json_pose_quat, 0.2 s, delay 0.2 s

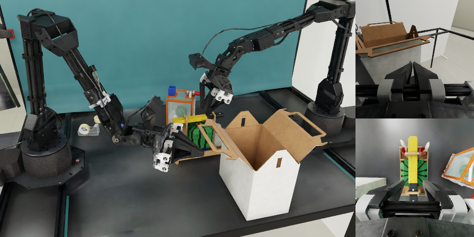R 19 -22 167, -1 44 -90, 100 2 0, 40. L -214 70 173, -46 -88 -10, -89 46 -1, 0. Camera -811 277 627, 84 -21 -49, -24 -97 0
{"right": {"position": [0.019, -0.022, 0.167], "rotation": [0.161, -0.683, -0.695, -0.157], "gripper": 0.040}, "left": {"position": [-0.214, 0.070, 0.173], "rotation": [0.574, 0.382, -0.634, 0.351], "gripper": 0.000}}

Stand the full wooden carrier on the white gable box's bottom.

{"right": {"gripper": 0.041}, "left": {"position": [-0.211, 0.070, 0.166], "rotation": [0.567, 0.391, -0.637, 0.345]}}
